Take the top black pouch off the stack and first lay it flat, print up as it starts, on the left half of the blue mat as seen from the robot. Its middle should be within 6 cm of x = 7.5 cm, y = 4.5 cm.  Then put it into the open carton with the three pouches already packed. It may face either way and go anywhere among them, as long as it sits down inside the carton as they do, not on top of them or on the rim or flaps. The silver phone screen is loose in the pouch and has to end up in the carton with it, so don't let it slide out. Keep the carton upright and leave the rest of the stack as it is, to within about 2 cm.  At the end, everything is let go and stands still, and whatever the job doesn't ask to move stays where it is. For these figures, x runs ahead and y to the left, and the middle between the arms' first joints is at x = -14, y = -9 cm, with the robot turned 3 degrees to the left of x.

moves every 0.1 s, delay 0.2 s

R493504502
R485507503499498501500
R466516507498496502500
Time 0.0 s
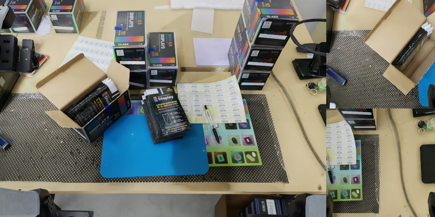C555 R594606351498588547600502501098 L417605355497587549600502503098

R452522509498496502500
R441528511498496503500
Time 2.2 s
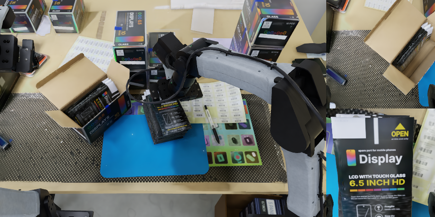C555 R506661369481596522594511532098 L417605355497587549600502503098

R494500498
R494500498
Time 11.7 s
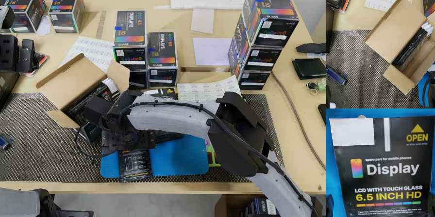C555 R476676339495598520599502514097 L417605355497587549600502503098

R502500498
R503504498
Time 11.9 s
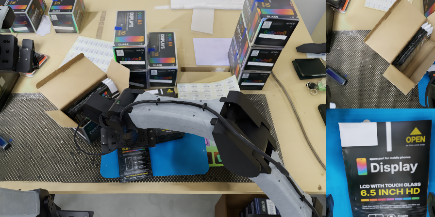C555 R476673339493597521599504514097 L417605355497587549600502503098

R503505498
R502505498
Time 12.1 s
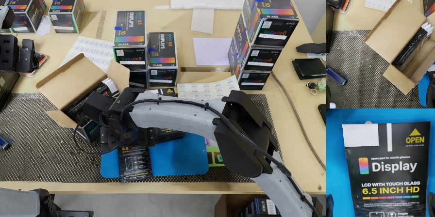C555 R476673339493597521599504514097 L417605355497587549600502503098

R502504498
R502504498
R501504499
R501504499
R501504499
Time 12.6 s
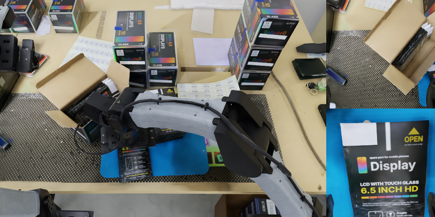C555 R476673339493598521599504514097 L417605355497587549600502503098

R501504499
R503506495
R506508492499499499500
R504506493
R496500497
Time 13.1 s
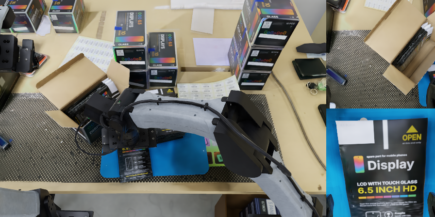C555 R478675338495598520599502514097 L417605355497587549600502503098

R490494501501499505500
R491496501501499504500
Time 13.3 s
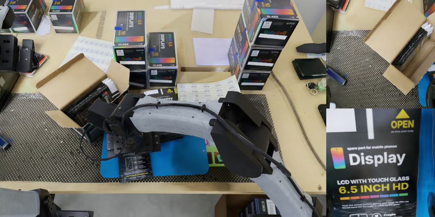C555 R480678336499598518599498514097 L417605355497587549600502503098

R491498501501499504500
R492500501501499503500
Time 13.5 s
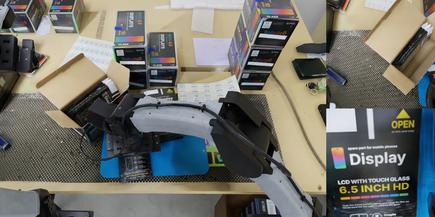C555 R480678336499598518599498514097 L417605355497587549600502503098

R493503501
R493504500
R493506500500499502500
R494509500
R494509500500499501500
R494509500
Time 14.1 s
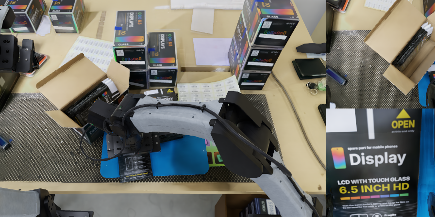C555 R480678336499598519599499514097 L417605355497587549600502503098

R494509500
R494509500
R494509500
R494509500
R495509500
R496508499
R500504500
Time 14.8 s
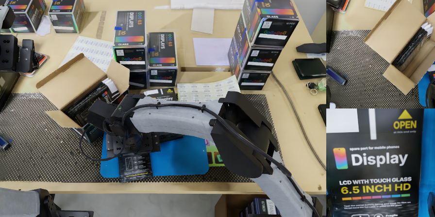C555 R479678336498598519599500514097 L417605355497587549600502503098

hold
hold
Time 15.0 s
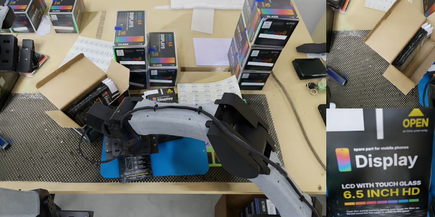C555 R479680336498598519599500515097 L417605355497587549600502503098

R501500501499500500495
R501500501499500500495
R501500501499500500490
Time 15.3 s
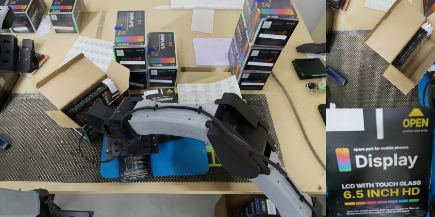C555 R478680336497598519599500515097 L417605355497587549600502503098

R502499501500500499490
R502499501500500499490
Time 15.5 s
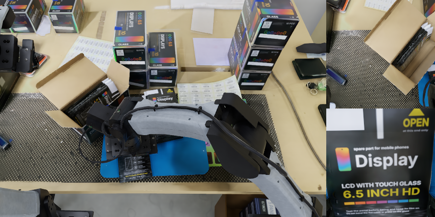C555 R478680336497598518599500515093 L417605355497587549600502503098

R502499501500500499495
R502500501500500499495
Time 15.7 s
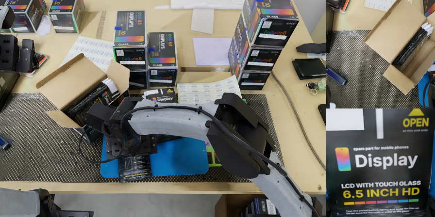C555 R478680336497598518599500515092 L417605355497587549600502503098

R501499501500500499495
R501499500500500499505
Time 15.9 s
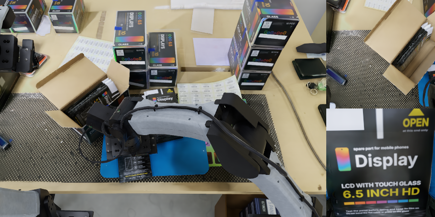C555 R478680336497598518599500515092 L417605355497587549600502503098

R501497500500500500500
R500494501
R499485502501500503500 L502501500
R496475502502500505500 L504502500500501499500
R494462502504500508500 L507503499499503498500
R492449503505501512500 L511505499499504497500
R490441504507503517500 L517508498498507495495
R489435505508505522500 L523510498498509493495
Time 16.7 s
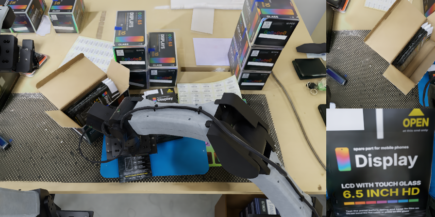C555 R478680336497598518599500515092 L417605355497587548600502503098

R488441504508509526500 L528510497498511491490
R486450504508512528500 L532510497498512490490
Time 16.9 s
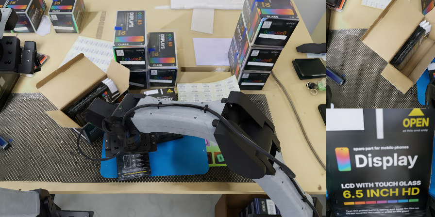C555 R478672336491597520599506515092 L419607355500588547600500500094

R484456507508514531500 L534509497499513490490
R481456509508515533500 L534509497499514490491
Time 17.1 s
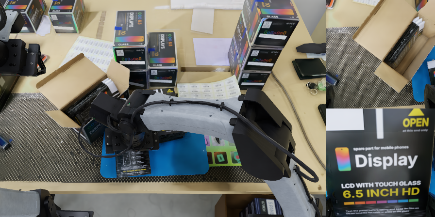C555 R478669335485596522598512513092 L421609355504589545600497497089

R478453512508516535500 L534508497500514490490
R475448516509516536500 L534507497500514490492
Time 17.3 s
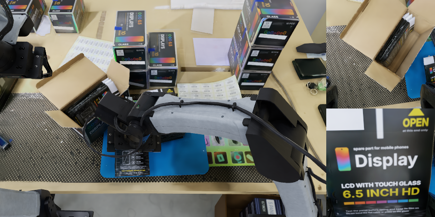C555 R479667335478594524598521507092 L426611355510590543599493492082

R474445520509516537500 L535507497500514489490
R475444523509516538500 L535506496500514489492
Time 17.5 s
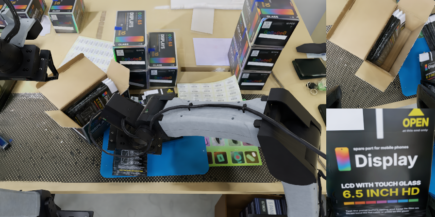C555 R478666335470591527595530502092 L430613354516590541598488486075

R476444527509516538500 L535507496500514489490
R477442529509516538500 L535507496500514489493
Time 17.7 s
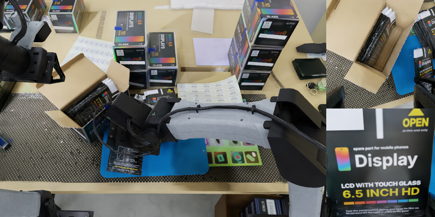C555 R476663336462587532591541497092 L434615354522589539597484481068

R476439531509516538500 L534507496500514489491
R477437531510516539500 L534507496500514488494
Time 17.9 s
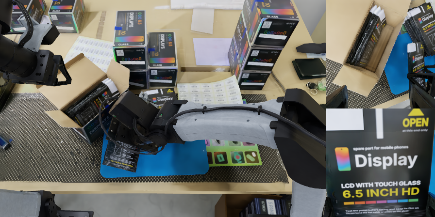C555 R475661338455582536585551491092 L439616354528589536595480476062

R478435531510515538500 L532506497499513489491
R481435529510515536500 L529505497499512490494
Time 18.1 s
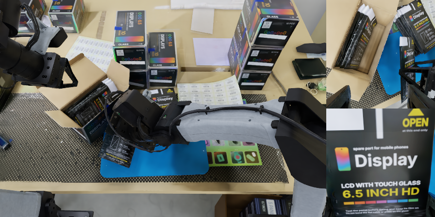C555 R473660342448576540578561486092 L443618354534588534593476471057

R484436527510513533500 L524504498499510492500
R487439524510512530500 L519505498499508493500
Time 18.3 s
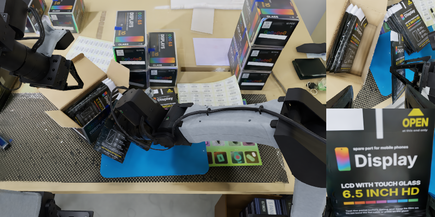C555 R470658344443569544570569482092 L447619354539587532590472466051

R490443522510511527500 L516505498499507494500
R492445520509510525500 L514504498499506494500
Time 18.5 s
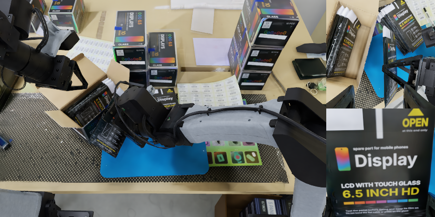C555 R468654347438562548561577480092 L449620354542585530588470463050

R493448519509509523500 L514503498499506495500
R495451517508509521500 L513503498499506495500
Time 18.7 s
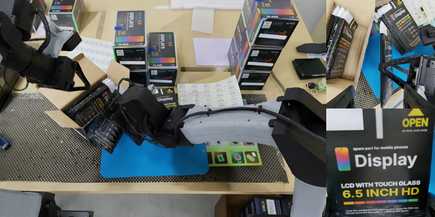C555 R467653348436558550556580479092 L450620354544585530587469462050

R496454516508509520500 L513504497498506495495
R496456516508509520500 L513504497498506495495
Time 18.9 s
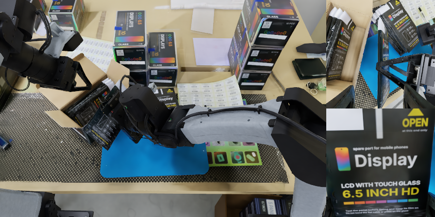C555 R466650350434554553552583479092 L451620354545584530586468461050

R498459514507507518500 L512504497498505496500
R499463512506506515500 L510503497499505496500
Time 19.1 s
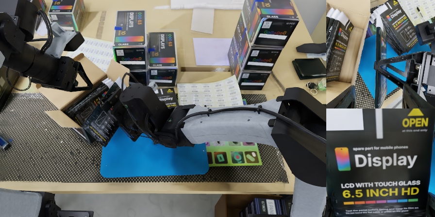C555 R465649351433551555548585479092 L452621354546584529586467460047

R500466510506505513500 L508502497499504496500
R500468509506505512500 L508502497499504497500
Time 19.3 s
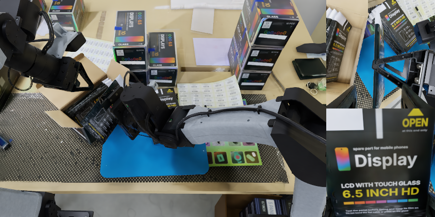C555 R465647352433548556544587479092 L453621354547584528585467459046

R500468508506504512500 L507502497499504497500
R500469508505504512500 L507502497499503497500
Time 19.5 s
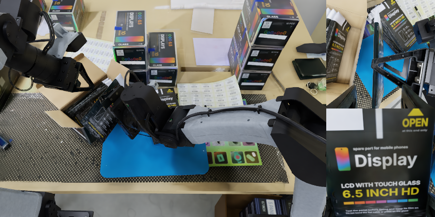C555 R465647352432547557543588479092 L453621354547584528585466459046

R499470507505503511500 L506502497499503497500
R499470506505503509500 L505501498499502498500
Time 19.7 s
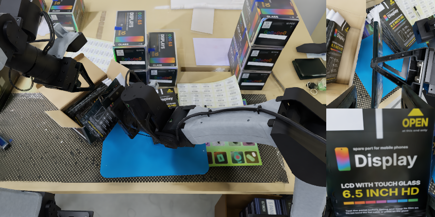C555 R465646353432546558542588478092 L453621354548583528584466458046

R499473503504501508500 L503500499
R499479501503501506500
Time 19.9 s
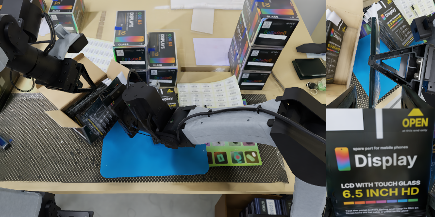C555 R465645354432544559539589478092 L454621353549583527583464457046

R499488500502500503500
R499498500
